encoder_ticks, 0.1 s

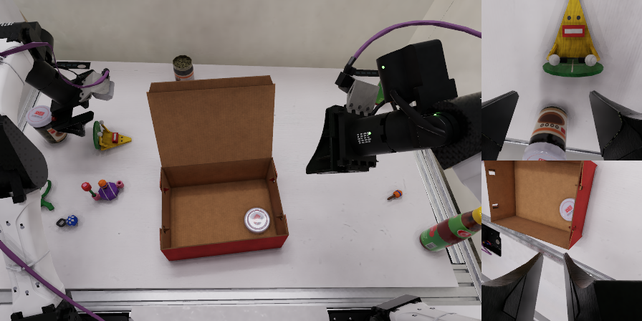R joints 17 77 85 -66 -22 16, 253 -151 255, 36 50 -79, 21 -86 -45, 24. L joints 11 142 140 -86 22 95, 483 373 88, 11 -36 -93, -99 -11 -7, 86. Camera -1 5 702, 51 -4 -86, -2 -100 4
2240,2920,3014,1298,1793,2234,24,2175,3658,3640,1067,2300,3133,86

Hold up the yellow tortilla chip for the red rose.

2240,2920,3014,1298,1793,2236,24,2176,3659,3637,1028,2303,3141,87
